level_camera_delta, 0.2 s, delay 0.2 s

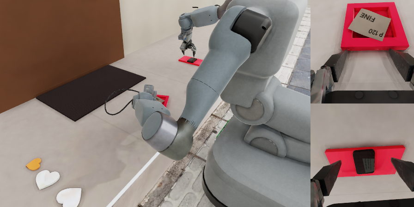R 263 606 1560, 20 94 29, -82 0 57, 85. L -6 675 958, 14 62 77, 98 0 -18, 71. Camera 686, 0 56 83, 100 0 0

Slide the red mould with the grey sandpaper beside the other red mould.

R500500500500500500500 L520499595503514499501
